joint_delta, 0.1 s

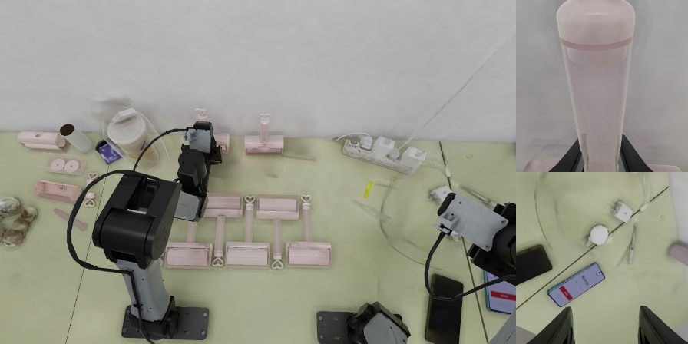R joints -40 65 88 -86 0 -100, 168 -371 314, 36 -30 -88, 78 -42 46, 43. L joints -10 118 40 68 -9 -1, 489 168 89, 98 -3 -17, -3 -100 0, 20. Camera 57 11 811, 39 1 -92, 3 -100 0

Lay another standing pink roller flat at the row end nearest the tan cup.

R500500500500500500501 L498462489473498500480
